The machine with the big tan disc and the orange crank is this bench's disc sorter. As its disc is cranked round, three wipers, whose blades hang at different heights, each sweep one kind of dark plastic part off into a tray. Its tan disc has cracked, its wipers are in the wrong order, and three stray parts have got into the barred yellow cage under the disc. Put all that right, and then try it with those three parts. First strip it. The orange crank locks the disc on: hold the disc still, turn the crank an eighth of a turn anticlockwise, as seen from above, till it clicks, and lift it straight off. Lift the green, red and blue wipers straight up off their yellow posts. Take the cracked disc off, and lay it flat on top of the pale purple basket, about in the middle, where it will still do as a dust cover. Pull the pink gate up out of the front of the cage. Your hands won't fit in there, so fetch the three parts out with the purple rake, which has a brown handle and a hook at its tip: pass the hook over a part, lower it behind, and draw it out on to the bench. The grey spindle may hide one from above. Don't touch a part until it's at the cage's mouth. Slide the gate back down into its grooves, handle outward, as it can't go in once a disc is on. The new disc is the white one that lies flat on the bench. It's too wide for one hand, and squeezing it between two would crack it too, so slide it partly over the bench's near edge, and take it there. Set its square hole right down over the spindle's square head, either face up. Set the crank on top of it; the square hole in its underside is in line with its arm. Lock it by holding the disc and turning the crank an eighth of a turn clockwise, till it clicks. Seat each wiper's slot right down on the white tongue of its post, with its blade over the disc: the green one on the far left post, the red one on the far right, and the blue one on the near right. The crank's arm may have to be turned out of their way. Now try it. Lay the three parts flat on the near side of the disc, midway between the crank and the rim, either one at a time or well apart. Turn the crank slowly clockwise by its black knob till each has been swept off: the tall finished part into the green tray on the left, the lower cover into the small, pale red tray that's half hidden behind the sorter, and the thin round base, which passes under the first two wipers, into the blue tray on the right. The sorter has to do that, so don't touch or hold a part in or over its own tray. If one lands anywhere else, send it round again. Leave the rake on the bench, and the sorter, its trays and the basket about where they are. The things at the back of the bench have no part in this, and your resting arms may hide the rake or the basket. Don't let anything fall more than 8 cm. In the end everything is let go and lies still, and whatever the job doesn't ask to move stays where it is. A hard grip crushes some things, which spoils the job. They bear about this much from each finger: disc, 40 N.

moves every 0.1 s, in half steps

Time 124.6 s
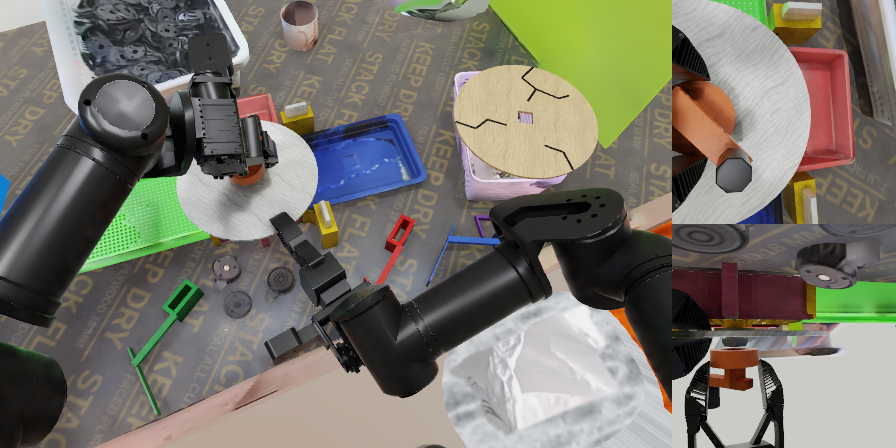C563 R475664337442500581500400500005e572619303 L461656356493593536598500519062e432595263

L500516500
L501516498
L503514497500502500514
L503516499500502500505
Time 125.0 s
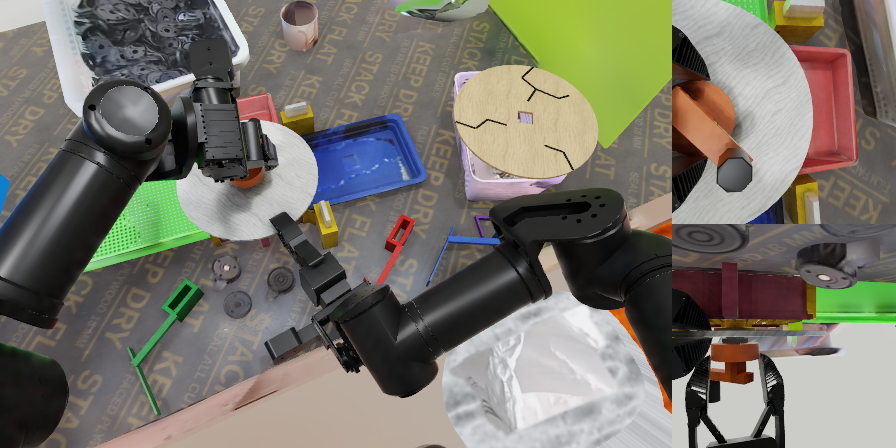C563 R475664337442500581500400500005e572619303 L461659356493593536598500519065e432595263

L503518499
L501518498
L503512499
L503508499
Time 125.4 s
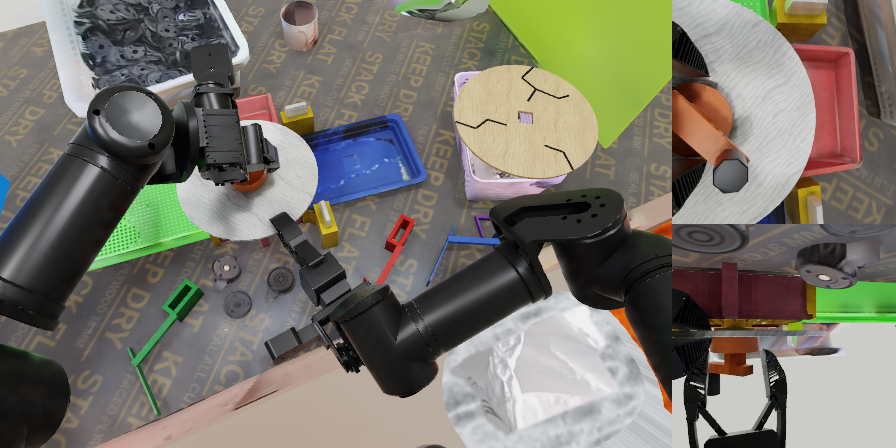C563 R475664337442500581500400500005e572619303 L461660356493593536598500519067e432596263

L503506499
L503506499
L503506499
L503504499
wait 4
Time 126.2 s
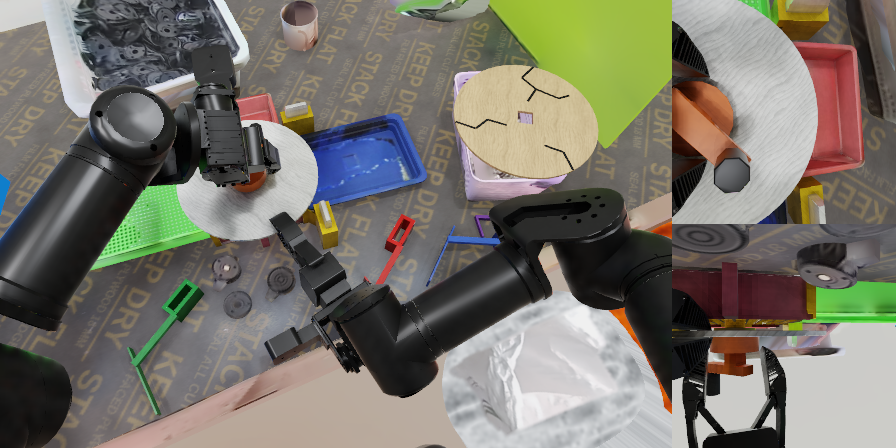C563 R475664337442500581500400500005e572619303 L461661356493593536598500519067e432596263

L499502502500500500460
L499502504500500500460
L497502501500500500460
L498502499500500500460
